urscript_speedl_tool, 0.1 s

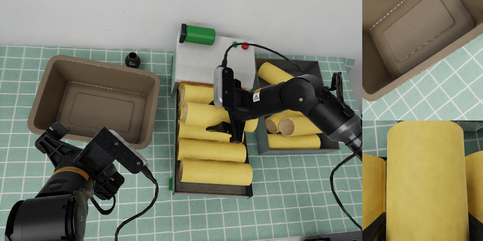R 174 567 212, -50 86 5, 4 -4 100, 53. L -91 499 103, -3 85 53, 74 37 -56, 99. Camera 733, 16 93 33, 99 -17 0

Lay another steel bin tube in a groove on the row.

speedl(in_tool([-0.019, -0.005, 0.031, -0.50, -0.10, -0.26]), a=5) # right
rq_move(148) # right
speedl(in_tool([0.000, 0.000, 0.000, 0.00, 0.00, 0.00]), a=5) # left
rq_move(0) # left
